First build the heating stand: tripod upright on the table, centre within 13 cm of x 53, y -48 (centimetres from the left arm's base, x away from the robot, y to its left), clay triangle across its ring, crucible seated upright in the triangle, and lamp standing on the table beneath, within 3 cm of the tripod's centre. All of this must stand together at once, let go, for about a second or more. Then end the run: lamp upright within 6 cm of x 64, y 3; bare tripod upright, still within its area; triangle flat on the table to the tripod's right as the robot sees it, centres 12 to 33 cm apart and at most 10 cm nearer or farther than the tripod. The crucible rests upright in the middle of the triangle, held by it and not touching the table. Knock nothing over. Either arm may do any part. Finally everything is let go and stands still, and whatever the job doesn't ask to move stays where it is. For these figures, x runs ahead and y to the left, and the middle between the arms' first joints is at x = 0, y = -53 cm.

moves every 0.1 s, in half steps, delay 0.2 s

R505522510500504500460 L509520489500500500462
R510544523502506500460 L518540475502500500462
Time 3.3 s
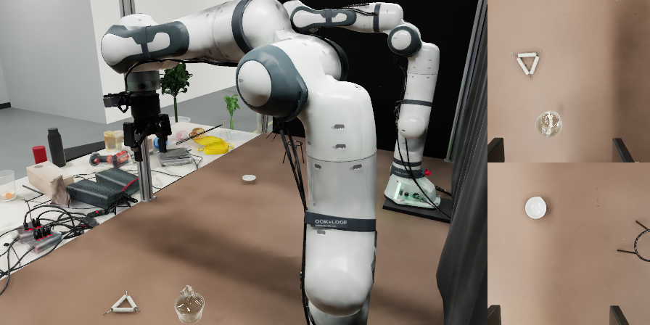C521 R551574687496600495549507587087e658519634 L440589488504600492550505586088e523521411

R517580541502510498460 L532572456504500502463
R524606556502514498461 L545592437506500502477
R533630569504516498476 L561612415506500504494
R538646577504518496487 L572622397506500504500
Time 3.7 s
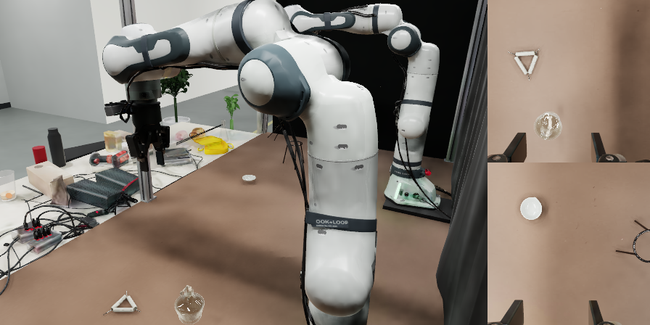C521 R552583691496600495552506585045e658519635 L441598486504600492550504586051e526520409

R542656580506518496500 L581630390506500506500
R544658582506518496500 L583634388507500507500
R542658582506518496500 L583636390507500507500
R542656582506518494500 L581634392507500507500
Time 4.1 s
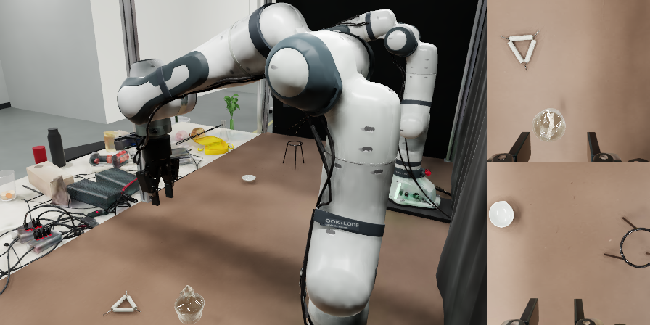C521 R556603701497600496559506580032e656519637 L449616475504600494550503587051e535517405

R540650579506516494500 L574630398507500507500
R536644577506516494500 L570624403507500507500
R529624566506514496500 L559606418507500507500
R524608556506514496500 L550590430508500505500
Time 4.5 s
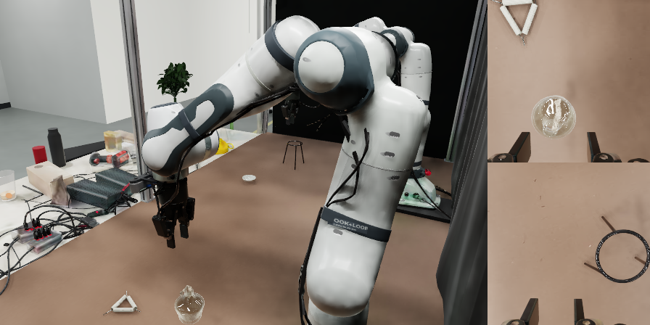C521 R563630714498600497567503574032e651522643 L461642459502600496550502587051e543516401

R517580541506510498500 L534564451506500504500
R512558529504506498500 L523546464504500504500
R507530517 L510522481
R503510510 L503508490
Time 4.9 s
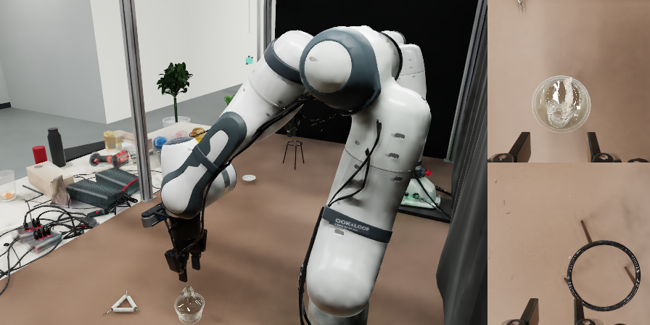C521 R566646721500600499571501571032e645526648 L467656450501600498550501587051e545516400

R501498508 L498498496
R502494506 L496496498
R502494506 L498496498
R502494506 L498496498
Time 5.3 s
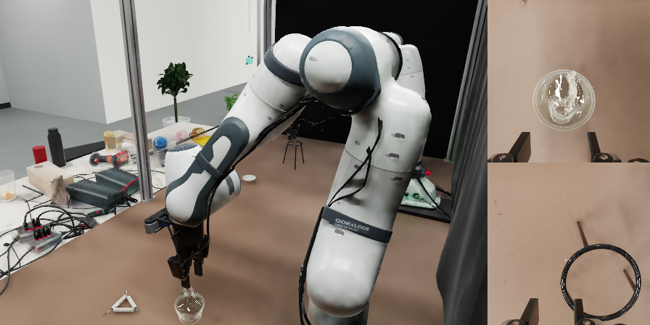C521 R566648721500600499571501571032e644527649 L468657450501600498550501587051e544516400

R502494506 L498496498
R502494504 L500496498
R502494502 L502496498
R502496500 L502496498
R502496500 L502496498
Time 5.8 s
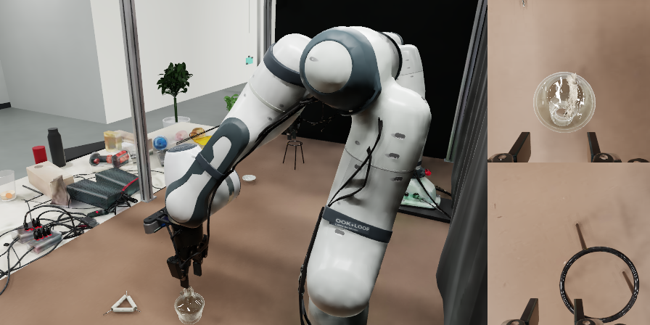C521 R566648722500600499571501570032e644527649 L467657450500600499550501587051e545516400

R502496500 L502496498
R502496498
R502496498
hold
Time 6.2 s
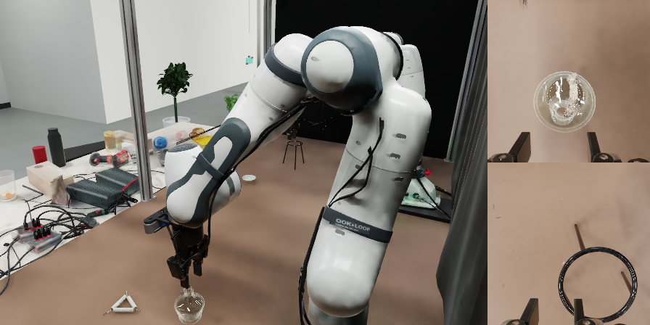C521 R566648722500600500571500570032e644527649 L468657449500600499550501587051e545516400

hold
R502502496
R502502496
R502502496
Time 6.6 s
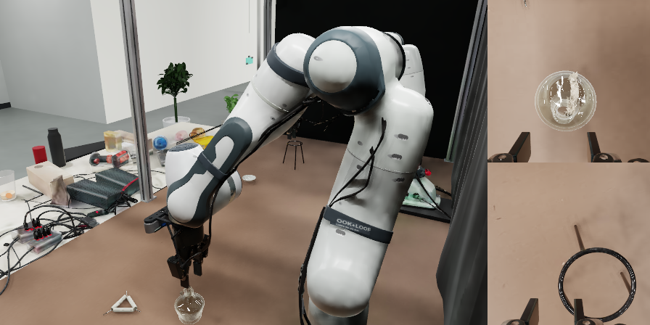C521 R566647722500600500571500570032e644527649 L468656449500600499550501587051e546516400

R502502496
R502502496
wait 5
R496510506 L494510506
R493522511 L487520511
R491536513 L483532513
R489550515 L481542515
R489558517 L481550513
R487562517 L481552511
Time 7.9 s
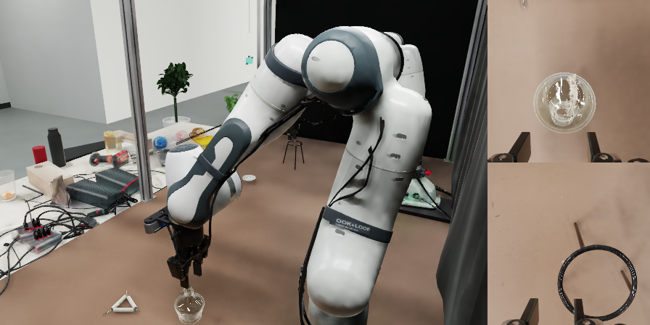C521 R566649722501600500571500570032e643527650 L467658450499600500550500587051e544516401

R487556515 L481548507
R487550513 L482542505
R487540513 L482534505
R487532511 L482528505
